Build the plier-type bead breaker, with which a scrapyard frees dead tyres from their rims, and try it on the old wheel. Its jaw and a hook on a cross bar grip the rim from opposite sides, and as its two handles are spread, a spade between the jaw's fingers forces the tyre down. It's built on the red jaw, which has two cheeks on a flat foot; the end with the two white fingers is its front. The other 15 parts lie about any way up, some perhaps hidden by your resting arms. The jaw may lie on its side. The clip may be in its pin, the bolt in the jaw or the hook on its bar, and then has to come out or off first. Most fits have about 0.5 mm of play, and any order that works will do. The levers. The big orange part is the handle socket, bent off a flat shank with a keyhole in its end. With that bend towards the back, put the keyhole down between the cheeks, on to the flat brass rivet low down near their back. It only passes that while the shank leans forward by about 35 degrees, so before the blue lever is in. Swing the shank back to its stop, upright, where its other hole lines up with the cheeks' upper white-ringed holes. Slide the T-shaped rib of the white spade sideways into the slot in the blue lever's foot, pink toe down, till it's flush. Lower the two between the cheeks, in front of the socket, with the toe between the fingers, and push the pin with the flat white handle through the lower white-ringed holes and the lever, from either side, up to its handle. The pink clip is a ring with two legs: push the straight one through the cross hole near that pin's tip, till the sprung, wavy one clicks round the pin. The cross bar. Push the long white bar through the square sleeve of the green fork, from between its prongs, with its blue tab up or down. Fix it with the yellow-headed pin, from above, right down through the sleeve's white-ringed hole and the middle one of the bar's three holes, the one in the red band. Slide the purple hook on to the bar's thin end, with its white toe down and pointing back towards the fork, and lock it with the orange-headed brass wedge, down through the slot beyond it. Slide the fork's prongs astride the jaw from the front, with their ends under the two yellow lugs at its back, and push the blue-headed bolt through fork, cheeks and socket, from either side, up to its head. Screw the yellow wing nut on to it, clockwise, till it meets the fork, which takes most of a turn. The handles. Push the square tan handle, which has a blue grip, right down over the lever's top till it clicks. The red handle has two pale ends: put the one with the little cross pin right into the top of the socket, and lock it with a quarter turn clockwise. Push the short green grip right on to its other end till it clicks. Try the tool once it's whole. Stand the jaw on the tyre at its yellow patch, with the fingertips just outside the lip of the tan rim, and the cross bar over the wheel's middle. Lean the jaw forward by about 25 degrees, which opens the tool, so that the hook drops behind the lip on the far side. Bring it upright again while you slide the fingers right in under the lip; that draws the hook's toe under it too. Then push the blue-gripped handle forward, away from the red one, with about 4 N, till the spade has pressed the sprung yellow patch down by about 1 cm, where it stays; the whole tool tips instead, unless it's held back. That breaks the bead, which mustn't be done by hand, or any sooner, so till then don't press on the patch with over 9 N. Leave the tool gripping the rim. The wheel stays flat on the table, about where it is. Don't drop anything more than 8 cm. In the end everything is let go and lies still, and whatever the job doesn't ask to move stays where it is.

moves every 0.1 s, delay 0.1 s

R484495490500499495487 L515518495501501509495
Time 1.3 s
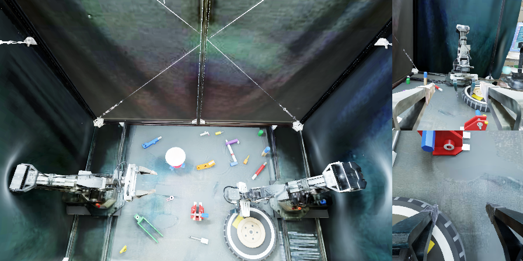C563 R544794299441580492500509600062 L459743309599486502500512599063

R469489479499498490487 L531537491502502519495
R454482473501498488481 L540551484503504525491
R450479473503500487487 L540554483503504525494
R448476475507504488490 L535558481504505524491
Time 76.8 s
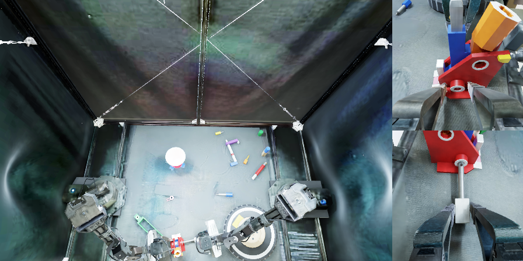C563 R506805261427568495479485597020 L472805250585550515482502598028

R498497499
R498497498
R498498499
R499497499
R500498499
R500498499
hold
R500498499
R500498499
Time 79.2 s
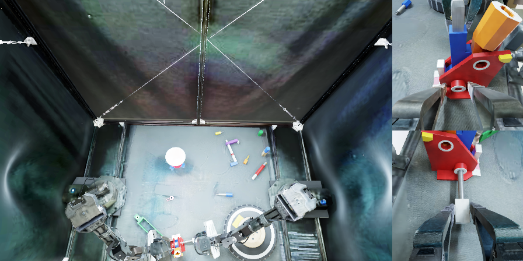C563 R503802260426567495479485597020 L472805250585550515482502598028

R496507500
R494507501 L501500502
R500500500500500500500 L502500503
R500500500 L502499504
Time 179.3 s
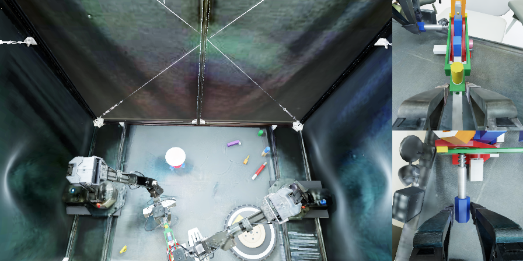C563 R502795251478597493466499594020 L469794276528557423594501535019

hold
hold
hold
hold
hold
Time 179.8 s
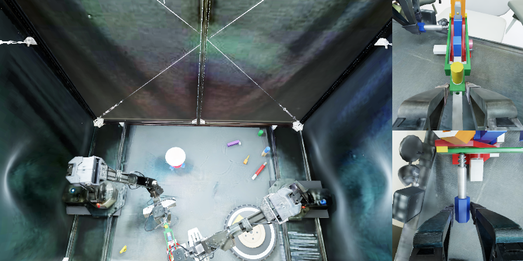C563 R502795252478597493466499594020 L469794276528557423594500535019

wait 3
R498499500
R498500500
R498500499
R497500498
R497500499
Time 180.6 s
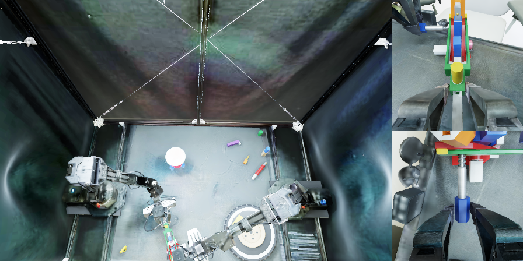C563 R501795251478597493466499594020 L469794276528557423594500535019

R497499499
R497500499
R496500499
R496500499
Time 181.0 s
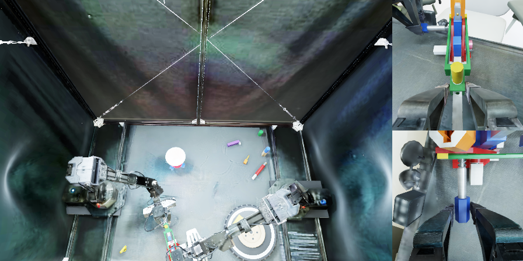C563 R500795251478597493466499594020 L469794276528557423594500535019

R497499499
R498499500
hold
hold
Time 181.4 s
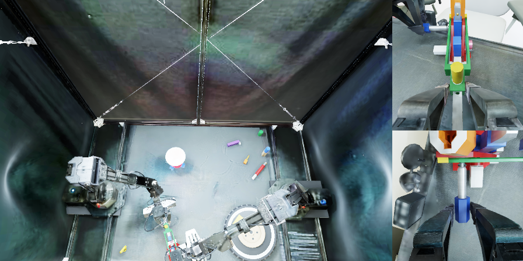C563 R500795251478597493466499594020 L469794276528557423594500535019

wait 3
R498500500
R497500499
R497500499
R496500498
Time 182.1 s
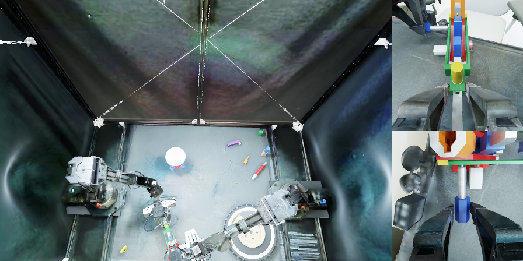C563 R499795250478597493466499594020 L469794276528557423594500535019

R496500499
R496500498
R496499498
R496500498
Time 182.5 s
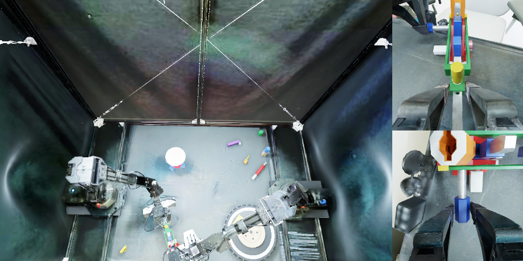C563 R497795250478597493466499594020 L469794276528557423594500535019

R496500498
R496500499
R498499499
hold
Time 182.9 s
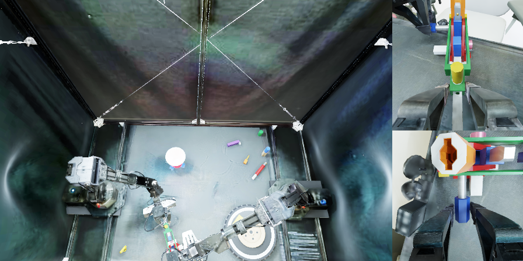C563 R496795249478597493466499594020 L469794276528557423594500535019

hold
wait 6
R497499498499500500508
R494500498
R492500497
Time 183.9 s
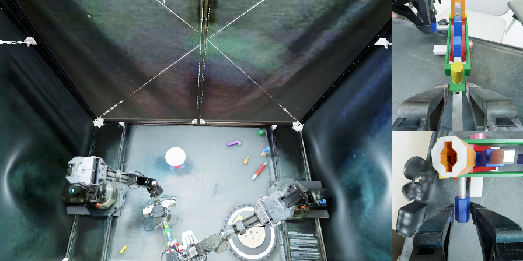C563 R495795249478597492466500594020 L469794276528557423594500535019

R492500497
R492500498
R492500498
R493501497
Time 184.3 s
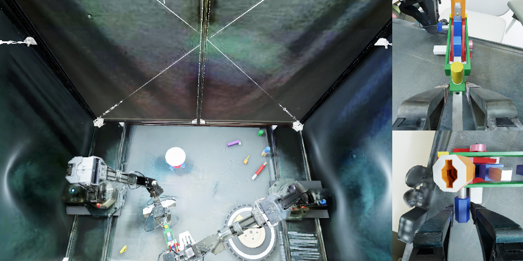C563 R492795248478597492466500594020 L469794276528557423594500535019

R492501499
R493501498
R492500499
R495500499
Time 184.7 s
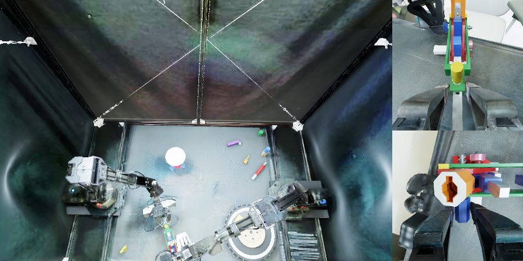C563 R489795247478597492466500594020 L469794276528557423594500535019

R498500500
hold
hold
R499500501500501500490 L500500500499500500518
L500500499499500500518
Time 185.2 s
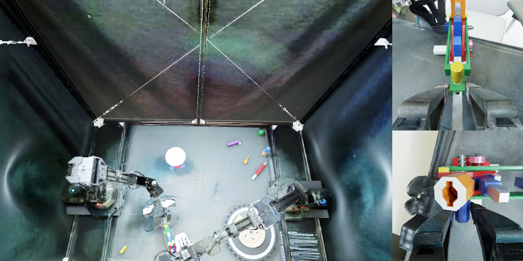C563 R489795247479597492466500594020 L469794276528557423594501535021

L500500500500500500514
hold
hold
hold
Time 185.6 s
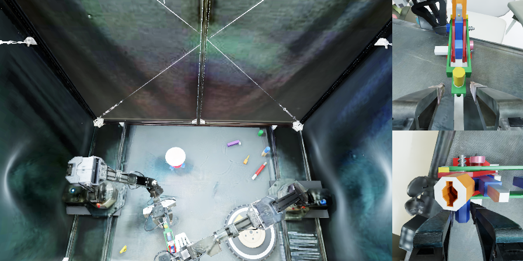C563 R489795247479597492466500594020 L469794276529556422594501535035

hold
L496493508
L493486517
L492475521
L492470519
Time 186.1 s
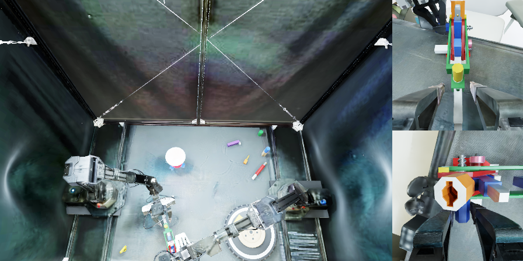C563 R489795247479597492466500594020 L467790281528557423594501535035

L484470504506507499500
L478472491512513498500
L463487474522523496500
L451502463529530495500
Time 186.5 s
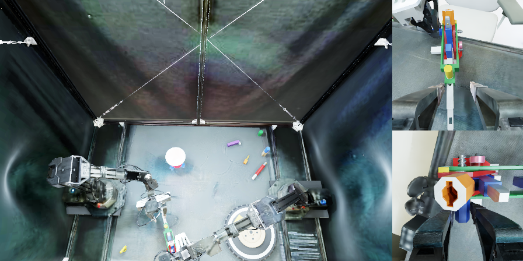C563 R489795247479597492466500594020 L459781280519566428597497523035

L445511459533535493500
L442516460535536493500
L442518461535536493500
L444516461535537492500
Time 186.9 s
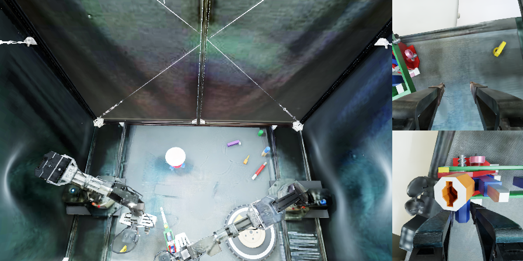C563 R489795247479597492466500594020 L440784265497590457597493479035

L451513462532535491500
L456512464530532491500
L472508474520522493500
L485504483512514495500
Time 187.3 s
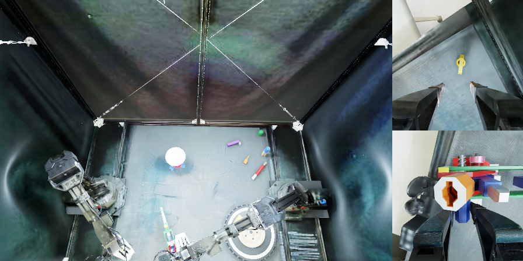C563 R489795247479597492466500594020 L424787251495600493581500442035

L497501492505505497500
L501499495
L501499496
L501499495
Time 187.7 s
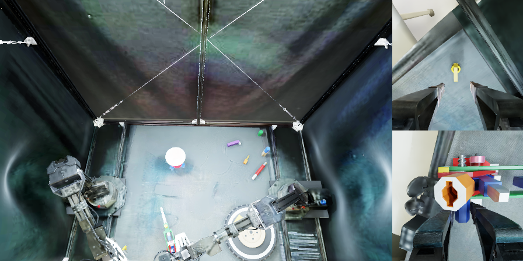C563 R489795247479597492466500594020 L423787250497600498579501438035

L502499495
L502499495
L501500496
L501499497
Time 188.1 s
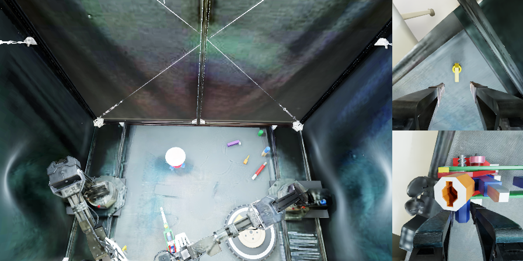C563 R489795247479597492466500594020 L423787249498600498579500438035

hold
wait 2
L501510501
L502520503
L502526506
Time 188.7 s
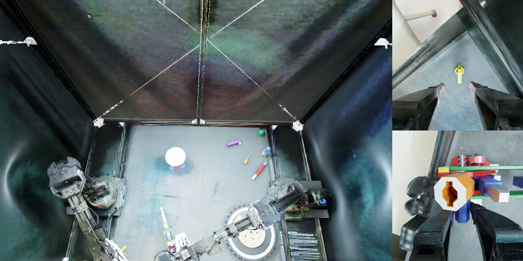C563 R489795247479597492466500594020 L424790248499600496579499438035

L500526507
L500525507
L501523507
L500516507
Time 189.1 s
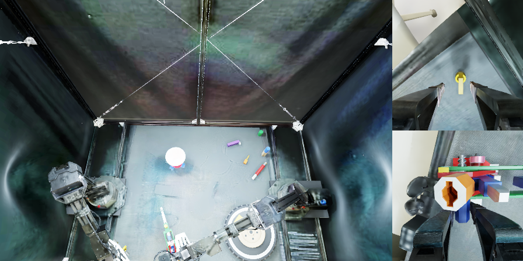C563 R489795247479597492466500594020 L424797248499600496579499438035

L500509507
L500504507
L500503507
L500503507
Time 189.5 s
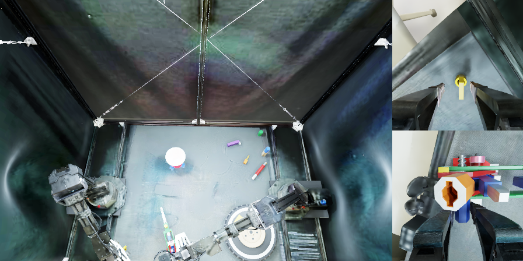C563 R489795247479597492466500594020 L424798248499600496579499438035

L500503507
L500503505
L499502504
L500500502
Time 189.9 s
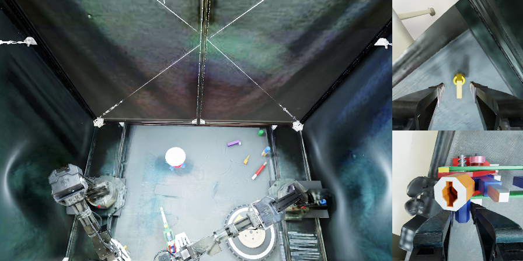C563 R489795247479597492466500594020 L424799249498600497579500438035

hold
hold
hold
L500500500500499500464
L500500500501500500464
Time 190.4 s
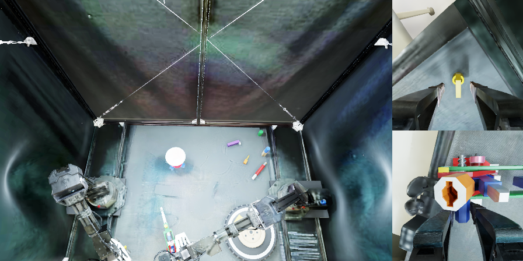C563 R489795247479597492466500594020 L424799249498600498579500438022

L500500500500500500478
L500500499500500500494
L500500499500500500494
L500500499500499500494
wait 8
R502501501498500507490 L510496501502483495494
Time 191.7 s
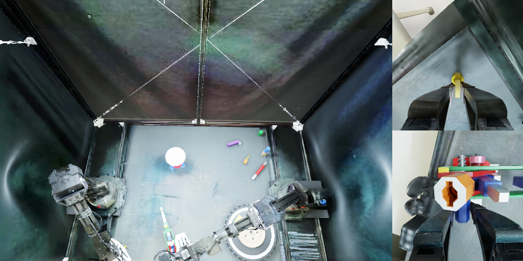C563 R489795247478597492467500594020 L424799250499600499581500442006

R505502502496500513490 L520493502505467490494
R509502502494500518490 L527489501504459486494
R511503502494499519490 L530487500503458484494
R513503501495498519490 L531485499500457482494
